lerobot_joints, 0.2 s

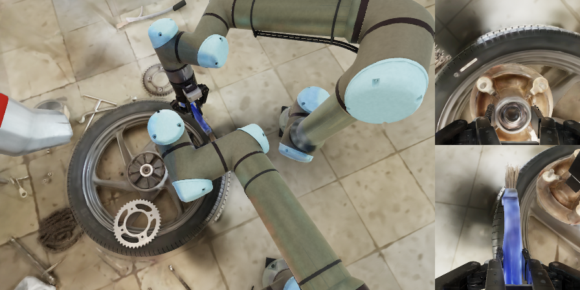R joints 77 -94 111 -91 -79 35, 399 -204 200, -23 26 -94, 75 66 0, 24. L joints 35 -84 104 -110 -90 -43, 404 -34 198, 0 0 -100, 19 98 0, 49. Camera 266 132 994, 5 -28 -96, -99 -16 0
{"right_j1.pos": 77.4, "right_j2.pos": -93.7, "right_j3.pos": 111.0, "right_j4.pos": -91.1, "right_j5.pos": -78.8, "right_j6.pos": 35.2, "right_grip.pos": 27, "left_j1.pos": 35.4, "left_j2.pos": -84.3, "left_j3.pos": 104.0, "left_j4.pos": -110.4, "left_j5.pos": -90.4, "left_j6.pos": -43.1, "left_grip.pos": 56}

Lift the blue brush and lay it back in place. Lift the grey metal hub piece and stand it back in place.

{"right_j1.pos": 67.8, "right_j2.pos": -99.3, "right_j3.pos": 115.4, "right_j4.pos": -88.7, "right_j5.pos": -80.9, "right_j6.pos": 28.4, "right_grip.pos": 0, "left_j1.pos": 32.7, "left_j2.pos": -90.8, "left_j3.pos": 110.8, "left_j4.pos": -110.9, "left_j5.pos": -90.4, "left_j6.pos": -45.9, "left_grip.pos": 9}
